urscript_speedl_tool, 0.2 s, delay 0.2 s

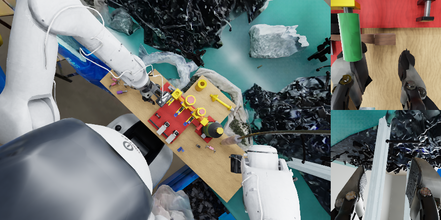R 405 700 -145, 53 83 -14, 6 12 99, 51. L -42 871 128, 37 87 -33, -69 2 -72, 36. Camera 985, 0 100 8, 100 0 0

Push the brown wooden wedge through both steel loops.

speedl(in_tool([0.000, 0.000, 0.000, 0.00, 0.00, 0.00]), a=5) # right
rq_move(147) # right
speedl(in_tool([-0.031, 0.018, -0.069, 0.03, 0.19, -0.15]), a=5) # left
rq_move(255) # left
